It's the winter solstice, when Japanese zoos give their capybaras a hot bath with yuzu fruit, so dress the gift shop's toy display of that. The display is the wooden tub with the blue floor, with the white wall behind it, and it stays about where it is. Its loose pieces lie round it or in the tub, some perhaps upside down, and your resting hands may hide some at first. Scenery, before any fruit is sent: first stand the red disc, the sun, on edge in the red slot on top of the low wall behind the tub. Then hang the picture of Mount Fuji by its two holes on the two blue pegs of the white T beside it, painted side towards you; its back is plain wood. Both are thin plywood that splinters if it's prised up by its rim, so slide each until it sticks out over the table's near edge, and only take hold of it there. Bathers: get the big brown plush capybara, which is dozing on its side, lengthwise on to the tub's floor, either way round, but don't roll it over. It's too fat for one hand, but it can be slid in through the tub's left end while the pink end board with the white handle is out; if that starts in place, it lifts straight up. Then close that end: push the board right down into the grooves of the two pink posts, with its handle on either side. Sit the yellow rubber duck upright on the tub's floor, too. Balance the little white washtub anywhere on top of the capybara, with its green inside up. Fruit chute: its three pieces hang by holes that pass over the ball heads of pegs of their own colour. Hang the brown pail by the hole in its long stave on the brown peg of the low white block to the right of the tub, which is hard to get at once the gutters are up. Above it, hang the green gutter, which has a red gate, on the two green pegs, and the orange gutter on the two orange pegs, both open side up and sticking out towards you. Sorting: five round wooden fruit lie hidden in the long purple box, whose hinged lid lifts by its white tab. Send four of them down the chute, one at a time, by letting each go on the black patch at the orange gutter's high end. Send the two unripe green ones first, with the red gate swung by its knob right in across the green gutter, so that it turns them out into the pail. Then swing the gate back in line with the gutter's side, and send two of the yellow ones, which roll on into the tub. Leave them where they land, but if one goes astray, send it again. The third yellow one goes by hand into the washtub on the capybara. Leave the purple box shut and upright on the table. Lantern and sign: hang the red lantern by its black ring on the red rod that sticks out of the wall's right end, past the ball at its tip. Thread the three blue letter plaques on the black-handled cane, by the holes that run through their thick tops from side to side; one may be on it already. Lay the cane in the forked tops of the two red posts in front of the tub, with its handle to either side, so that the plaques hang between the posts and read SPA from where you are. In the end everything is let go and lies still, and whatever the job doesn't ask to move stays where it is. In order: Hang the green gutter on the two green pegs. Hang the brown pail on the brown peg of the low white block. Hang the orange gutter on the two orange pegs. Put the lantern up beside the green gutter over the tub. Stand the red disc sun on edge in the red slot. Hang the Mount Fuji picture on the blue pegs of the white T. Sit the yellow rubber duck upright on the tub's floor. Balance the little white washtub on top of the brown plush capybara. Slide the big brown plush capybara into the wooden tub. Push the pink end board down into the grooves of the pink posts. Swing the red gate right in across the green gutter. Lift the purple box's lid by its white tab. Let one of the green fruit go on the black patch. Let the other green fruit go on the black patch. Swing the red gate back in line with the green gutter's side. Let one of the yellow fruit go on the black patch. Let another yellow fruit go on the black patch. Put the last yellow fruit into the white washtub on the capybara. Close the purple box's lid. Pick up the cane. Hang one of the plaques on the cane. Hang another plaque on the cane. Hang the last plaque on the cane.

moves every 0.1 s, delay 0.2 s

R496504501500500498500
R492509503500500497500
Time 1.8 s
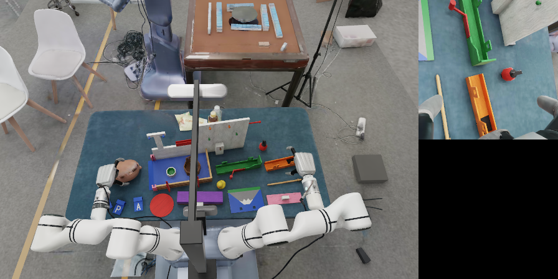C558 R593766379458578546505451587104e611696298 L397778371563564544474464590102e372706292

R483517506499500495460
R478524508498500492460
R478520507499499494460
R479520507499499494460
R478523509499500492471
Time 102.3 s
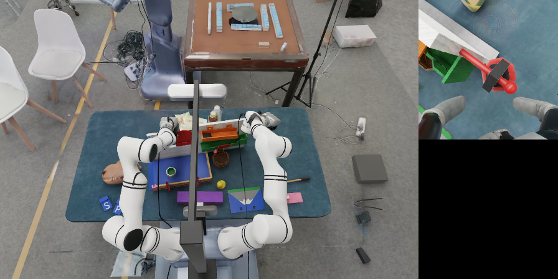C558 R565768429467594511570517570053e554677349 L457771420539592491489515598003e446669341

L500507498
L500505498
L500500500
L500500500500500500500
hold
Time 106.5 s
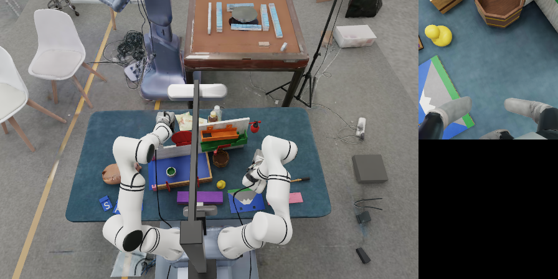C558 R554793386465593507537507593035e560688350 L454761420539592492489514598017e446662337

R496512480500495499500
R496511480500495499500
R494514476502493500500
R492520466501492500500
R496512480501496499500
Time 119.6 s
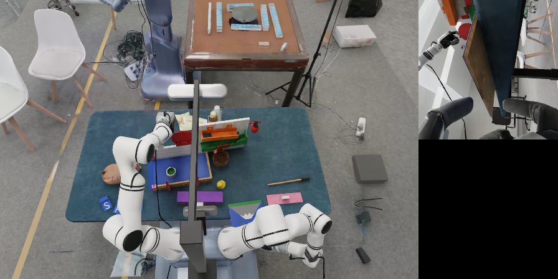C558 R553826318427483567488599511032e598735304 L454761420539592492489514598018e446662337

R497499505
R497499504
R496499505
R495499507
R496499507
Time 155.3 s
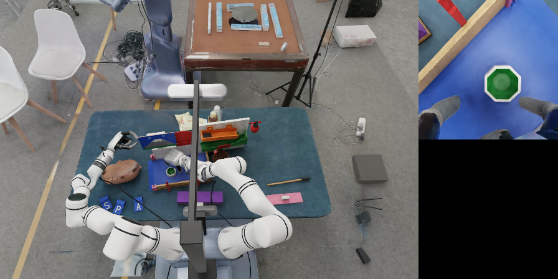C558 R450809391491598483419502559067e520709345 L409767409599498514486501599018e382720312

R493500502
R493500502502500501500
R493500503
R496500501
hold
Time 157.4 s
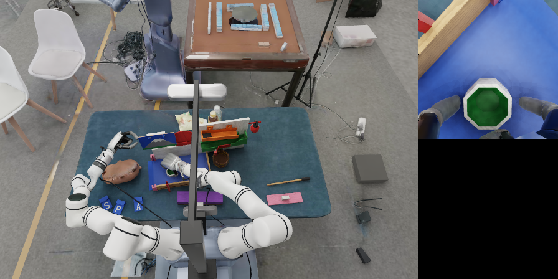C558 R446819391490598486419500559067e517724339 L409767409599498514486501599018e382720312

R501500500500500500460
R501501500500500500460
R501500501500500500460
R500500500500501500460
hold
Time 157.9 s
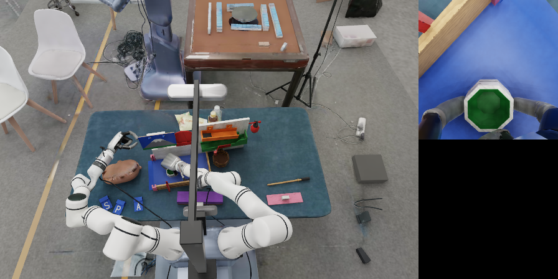C558 R446820391490599486419500559048e517725338 L409767409599498514486501599018e382720312

hold
hold
hold
hold
R500496500 L497497500502500501500
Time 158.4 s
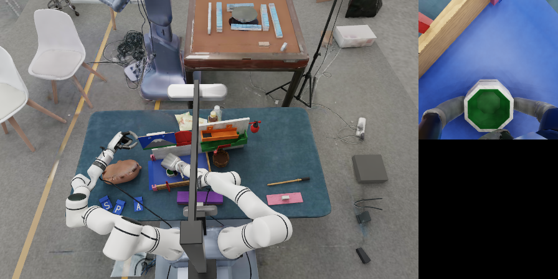C558 R446820391490598486420500560048e517723339 L409767409599498514486501599018e381720312

R500492500 L495495499504499502500
R502482501 L489490498509497506500
R504474501 L484486497512496509500
R511470499 L481482497513494509500
R518470497 L481482496513494510500
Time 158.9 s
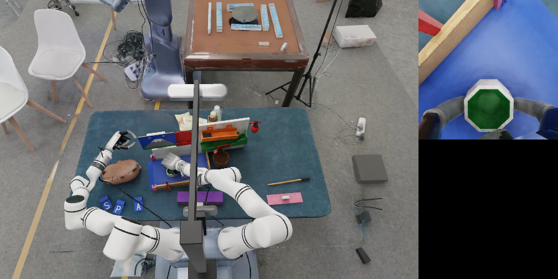C558 R448812390490599486420500559048e518715342 L404763408598508518483485597018e380720308

R514481498 L488488497507496505500
R517483498 L489490498506496505500
R524481494 L488491498507496508500
R527479496 L485490497507495507500
R527480497 L486490497507494507540
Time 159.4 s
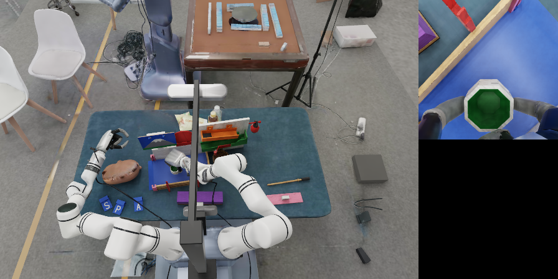C558 R456803388490598486420500559048e523701347 L398758407595518526480470593018e377720302

R530481495 L486491497506494507540
R530482495 L485491498506494507540
R530483495 L485493498505493508540
R531483495 L485495498504492508536
R531485495 L486496497503492507519
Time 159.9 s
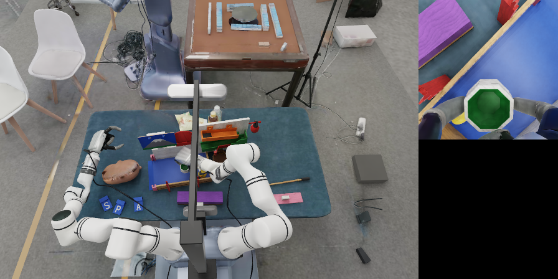C558 R470793385490598486420500559048e533689350 L391754406588528539476456587079e376720296

R532486495 L486497497502492508508
R533487494 L487498497501492508500
R532488495 L487498497500493507500
R532490494e533490497 L487500497499492508500
R534491494e535491496 L487502497499492509500
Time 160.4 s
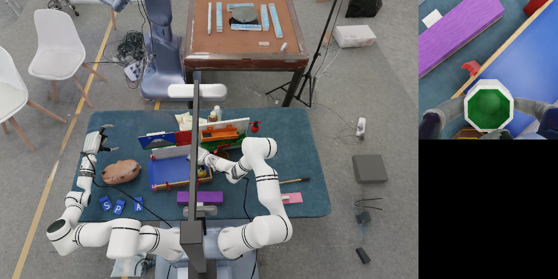C558 R486786382490599486419500559048e547681350 L384754404576540551472449581095e375720288

R534491494 L489502497499493507500
R534491494 L488506497497492509500
R535492494 L488509496495490510500
R523495496 L494506496496494505500
R509498499 L496508496495495505500
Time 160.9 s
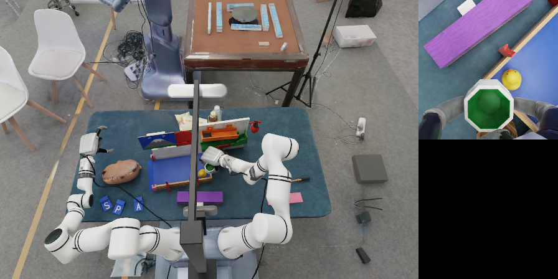C558 R503782379490598486419500559048e560677348 L377756403557557559471447580095e377723281

L491514495492493511500
L494517493490493510500
L496517493489494509500
L500518493488496507500
L503520493487497506500
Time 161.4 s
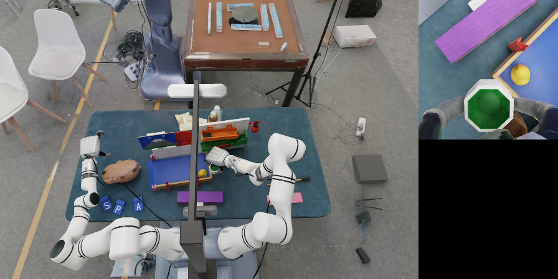C558 R506782379490599486420500559048e564676346 L372764400536576554472454584095e379727277

L505522493486499508500
L505523492486500510500
L506524491485501510500
L508524491485503510500
L509523491485504509500
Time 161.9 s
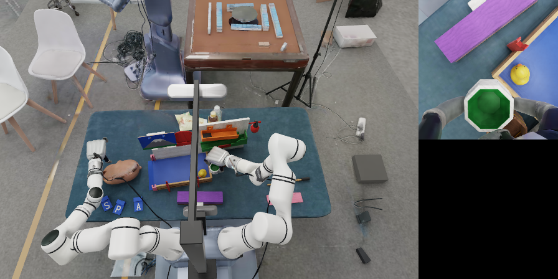C558 R506781379490599486420500560048e564676346 L374777395519593530477474594095e374716285

L509523490485505509500
L506513495491503505500
L507511496492503504500
L506512494491504505500
L508512495491504504500
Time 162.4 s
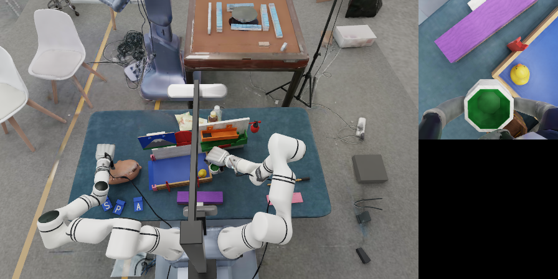C558 R506781379490599486420500560048e564676346 L377786391509599510485492599095e373706296

L505510496494503503500
L504508497495502503500
L502507497495502503500
L503505498496502503500
L502506497496502502500
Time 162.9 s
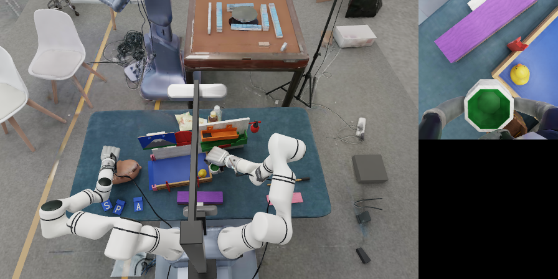C558 R506781379490599486420500560048e564676346 L379790389504600499490501599095e374703302

L502507497496502502500
L502505498496502502500
L501502499
L500500501
hold
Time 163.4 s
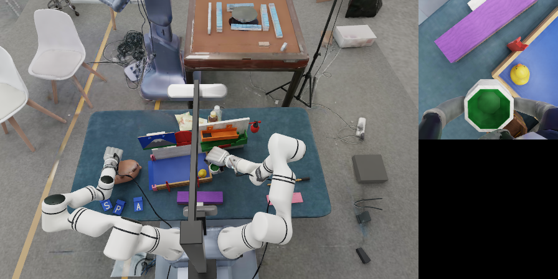C558 R506781379490599486420500560048e564676346 L380792388501600493493507599095e374701305

hold
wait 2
L500504500
L500507499
L501510498
L500511498
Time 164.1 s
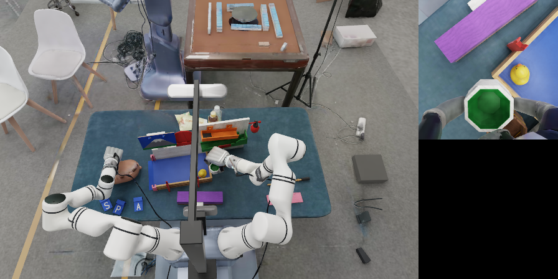C558 R506781379490599486420500560048e564676346 L380793389501600493493507600095e375702306

L500511498
L500511498
L499509497
L499509497
L499509498
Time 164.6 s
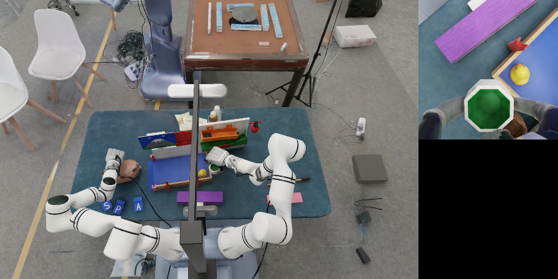C558 R506781379490599486420500560048e564676346 L381798388501600493493507600095e375706305

L500510498
L500510498
L500507497
L500508496
L500510496
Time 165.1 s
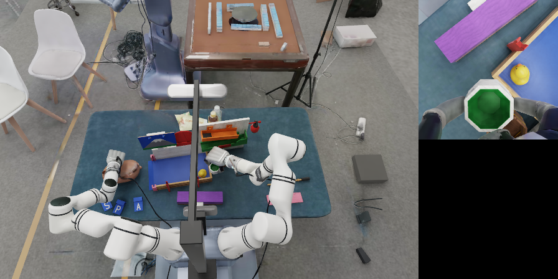C558 R506781379490599486420500560048e564676346 L380801388500600494493506600096e376710305

L500510496
L500506497500499500488
L501503497500499500488
L501503497500499499495
L501503497
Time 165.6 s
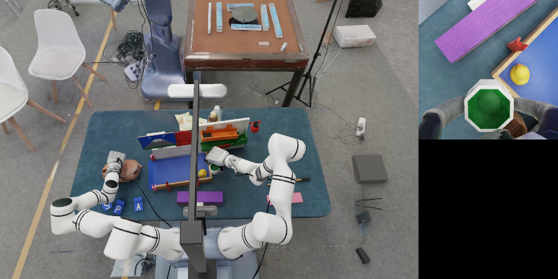C558 R506781379490599486420500560048e564676346 L380803388500600494493506600092e376711305

L501503497
L501503497
L501503497
L501503497
L501503497
L501503497
L501503497
L501503497
L501503497
L501503497
L503503496
L506503495499499499500
L514503492499497499500
L521503490499496499500
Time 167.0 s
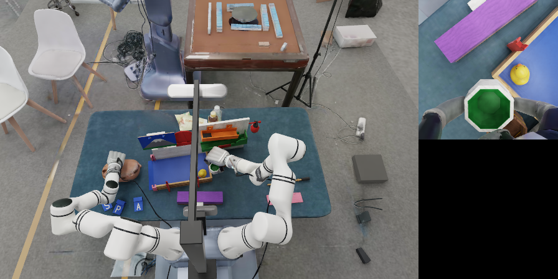C558 R506781379490599486420500560048e564676346 L381803388500600494491506599092e376712306

L527504489499496499500
L529505488499496498500
L530505489499496498500
L530505490498496498500
L530505493498498497500
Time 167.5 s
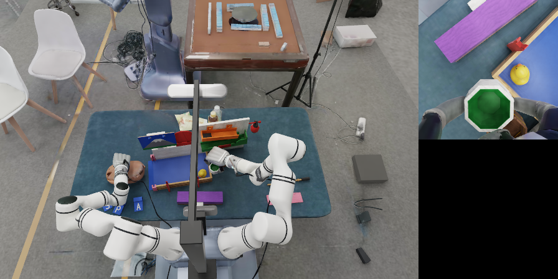C558 R506781379490599486420500560048e564676346 L390802384499600495484505599091e378715309

L530505495498499497500
L531505496
L534505498
L537505499499501497500
L534506498498501497500
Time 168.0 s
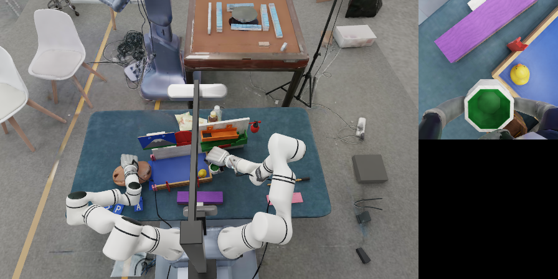C558 R506781379490599486420500560048e564676346 L400802384499600495480505598091e383720315

L533506498498501497500
L533506498498501497500
L532505498498501498500
L530505498
L531505498
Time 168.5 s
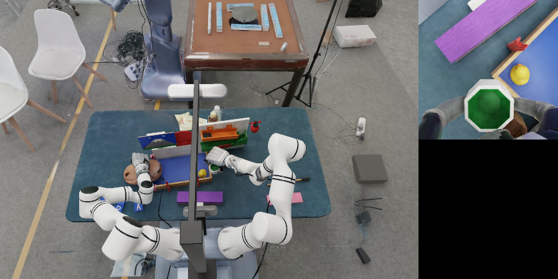C558 R506781379490599486420500560048e564676346 L414802386499600495480505598091e392726323

L533505498498501497500
L531505497498500497500
L531505497498501498500
L531506497498501498500
L531506497498501498500
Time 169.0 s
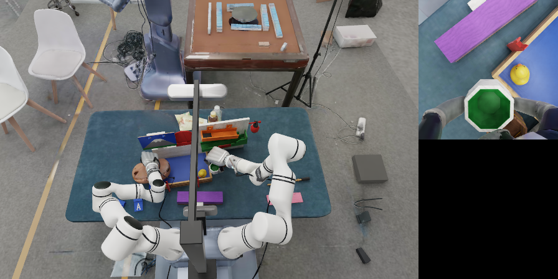C558 R506781379490599486420500560048e564676346 L425801387499600496480504598091e400729328

L531506497497501498500
L531506496497501498500
L531506496498500498500
L531506496498500498500
L531505496497501498500
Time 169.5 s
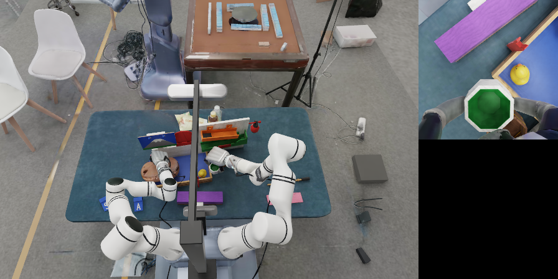C558 R506781379490599486420500560048e564676346 L437801389499600496480504598091e410732333

L529505496497501498500
L520506495498501498500
L517506495
L518505496
L519504496497501498500e515496507
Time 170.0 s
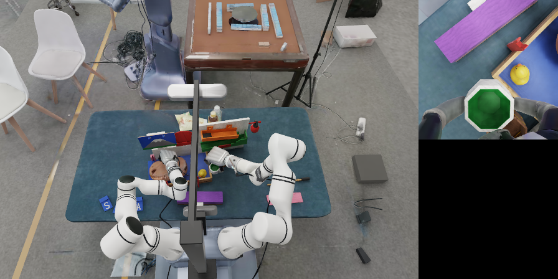C558 R506781379490599486420500560048e564676346 L448801389500600496480504598091e419734336

L515505496497501498500e512495507
L512505496
L511504496
L513504496
L512504496
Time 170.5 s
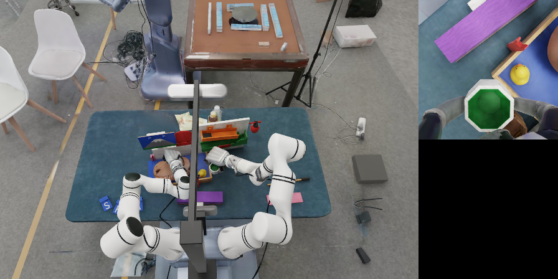C558 R506781379490599486420500560048e564676346 L453801390501600495481505598091e424732338

L511504496e511496505
L508504496e508495504
L504504496
L502504496
L503504497
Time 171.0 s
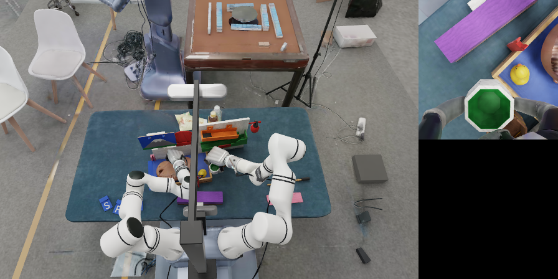C558 R506781379490599486420500560048e564676346 L455802390501600495481506598091e427732339

L503504497
L503503496
L503503496
L503503497
L503503497499500500515
L503503496499500500515
L503503496499500499507
L501503497
L500502498
L500502499
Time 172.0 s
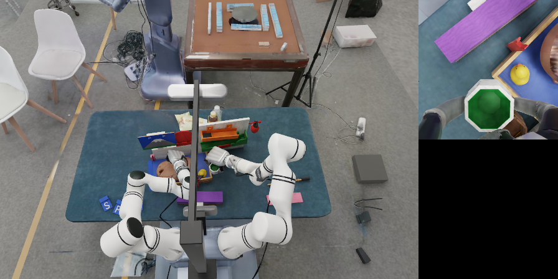C558 R506781379490599486420500560048e564676346 L456802389501600494481506598096e427732339

L500502498
L500502498
L500502498
L500502499
L500502499
L500502498
L500501498
L500501498
L500497499
L500492499
L499480501
L498469504
L486467504501502498500
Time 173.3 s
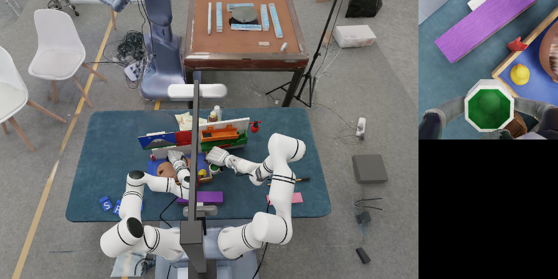C558 R506781379490599486420500560048e564676346 L456800388502600492481509598096e424730340

L476472500501504497500
L465481496500504496500
L464488495500505495500e447478486
L462491494500505496500e446476481
L462491494500506496500
